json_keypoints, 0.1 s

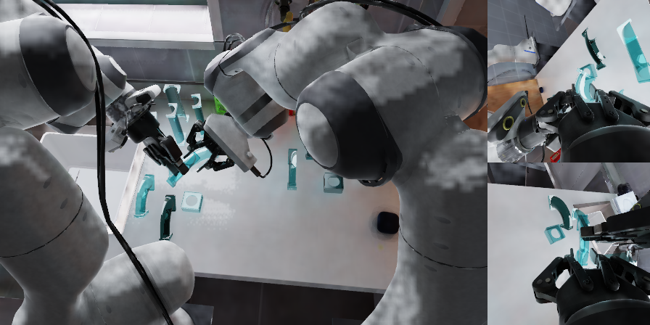R 403 217 291, -24 70 -67, 46 69 56, 43. L 369 245 302, -41 -60 -68, 29 62 -72, 39. Camera -106 -12 1117, 53 11 -84, 10 -99 -6
{"right": {"points": [432.0, 132.5, 372.0, 388.7, 194.8, 273.8, 417.9, 238.4, 308.9]}, "left": {"points": [418.7, 317.5, 383.7, 377.9, 263.5, 280.4, 360.8, 226.9, 322.8]}}

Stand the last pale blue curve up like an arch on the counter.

{"right": {"points": [436.4, 143.8, 360.8, 393.8, 207.9, 263.4, 422.0, 250.9, 299.8]}, "left": {"points": [420.2, 317.8, 383.2, 374.1, 251.9, 293.5, 368.2, 239.4, 308.0]}}
